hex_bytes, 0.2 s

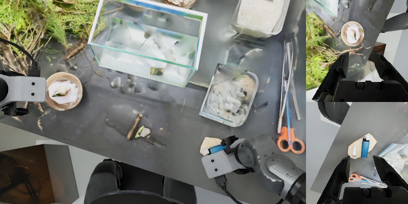R 221 760 -16, -5 100 -6, -34 4 94, 54. L -245 692 113, 23 97 4, 1 4 -100, 55. Camera 850, 5 99 15, 100 -5 0

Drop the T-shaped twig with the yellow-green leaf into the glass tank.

8068098007FA7FC7F14F58008008008008008004EF
